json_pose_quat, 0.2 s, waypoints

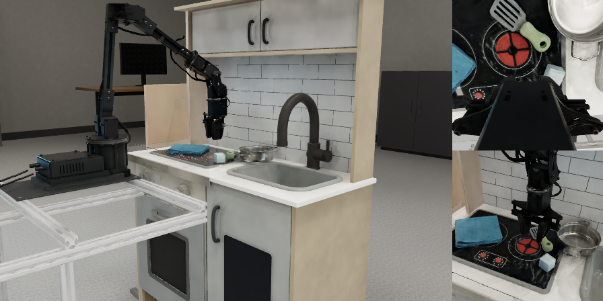R 283 -51 73, 1 1 -100, -12 -99 -1, 29. Camera -442 -958 249, 64 75 -19, 76 -65 0
{"arm": {"position": [0.283, -0.051, 0.073], "rotation": [0.003, -0.998, 0.058, -0.006], "gripper": 0.029}}

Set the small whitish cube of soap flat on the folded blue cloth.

{"arm": {"position": [0.275, -0.071, 0.072], "rotation": [0.000, -0.995, 0.104, -0.004], "gripper": 0.056}}
